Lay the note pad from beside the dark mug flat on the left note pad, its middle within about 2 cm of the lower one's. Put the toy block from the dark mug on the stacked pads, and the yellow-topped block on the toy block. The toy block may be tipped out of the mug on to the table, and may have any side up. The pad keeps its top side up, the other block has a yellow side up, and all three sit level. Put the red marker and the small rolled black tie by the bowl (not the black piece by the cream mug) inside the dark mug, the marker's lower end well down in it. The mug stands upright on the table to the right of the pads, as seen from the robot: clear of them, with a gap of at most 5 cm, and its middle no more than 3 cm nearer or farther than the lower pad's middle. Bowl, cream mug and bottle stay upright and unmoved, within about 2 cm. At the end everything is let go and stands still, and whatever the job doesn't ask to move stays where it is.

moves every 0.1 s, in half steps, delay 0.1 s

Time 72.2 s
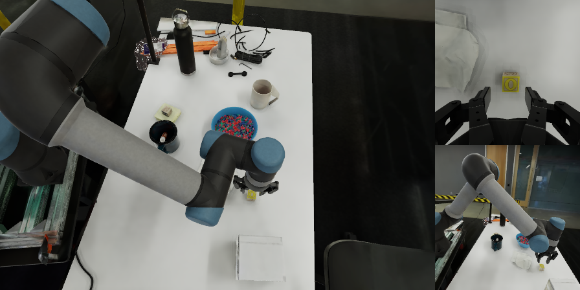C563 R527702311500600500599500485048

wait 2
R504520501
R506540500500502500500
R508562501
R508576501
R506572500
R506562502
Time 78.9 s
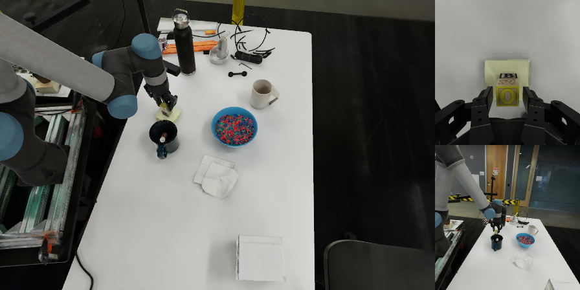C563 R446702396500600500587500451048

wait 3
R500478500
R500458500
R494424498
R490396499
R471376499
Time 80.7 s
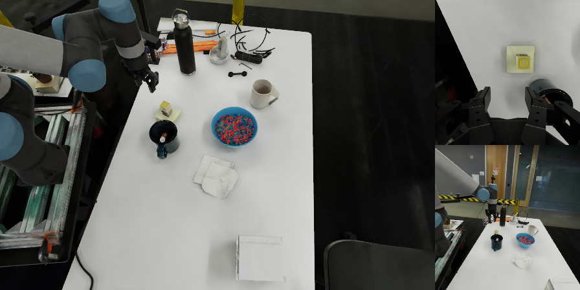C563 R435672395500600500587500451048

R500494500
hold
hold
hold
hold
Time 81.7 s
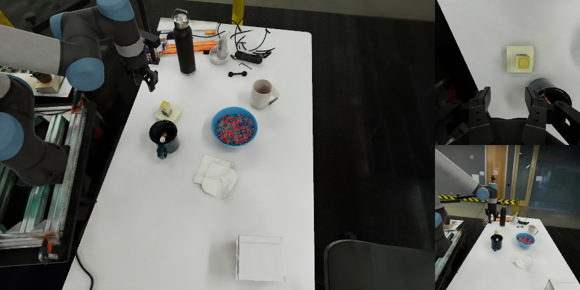C563 R435671395500600500587500451048

hold
hold
hold
hold
hold
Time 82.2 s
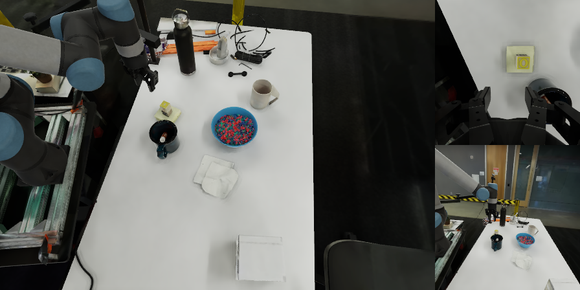C563 R435671396500600500587500451048

done
